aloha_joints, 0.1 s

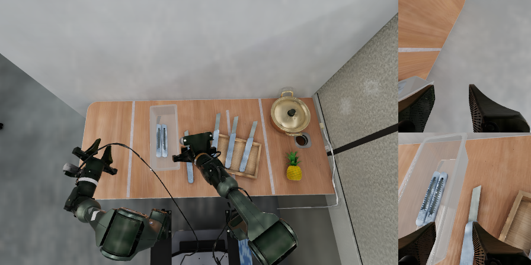R joints 32 79 -38 5 16 18, 278 39 104, 51 39 -77, 26 -92 -29, 41. L joints 69 86 -38 -85 65 6, 273 348 172, 93 -4 -35, 32 51 80, 41. Camera 62 -3 931, 32 0 -95, -1 -100 0
[1.207, 1.507, -0.667, -1.481, 1.129, 0.104, 0.41, 0.562, 1.371, -0.656, 0.095, 0.276, 0.318, 0.41]

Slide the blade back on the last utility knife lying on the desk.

[1.207, 1.507, -0.667, -1.481, 1.129, 0.104, 0.40, 0.546, 1.257, -0.465, 0.407, 0.052, -0.025, 0.42]
